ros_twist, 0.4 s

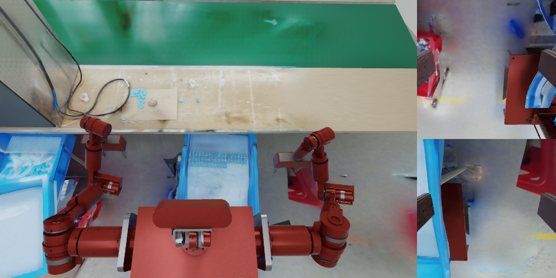R 315 -407 245, -3 -1 -100, 2 -100 1, 94. L 389 404 251, -3 0 -100, -1 -100 0, 94. Camera -19 -23 1315, 42 -2 -91, -1 -100 2

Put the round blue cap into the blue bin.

right_twist: {linear: {x: 0.000, y: 0.000, z: -0.001}, angular: {x: 0.00, y: 0.00, z: 0.00}}
right_gripper: {position: 0.094}
left_twist: {linear: {x: 0.083, y: -0.007, z: 0.061}, angular: {x: 0.00, y: -0.02, z: -0.18}}
left_gripper: {position: 0.063}
